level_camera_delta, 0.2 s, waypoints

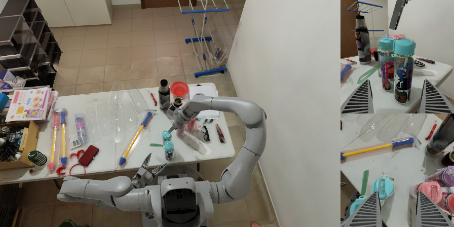R 12 1204 659, -26 94 20, 61 0 79, 84. L -93 1330 482, 54 24 80, 83 -1 -56, 114. Camera 1472, -1 84 54, 100 1 0

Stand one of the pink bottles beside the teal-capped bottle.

R543502539501479504504 L500500499500500500501
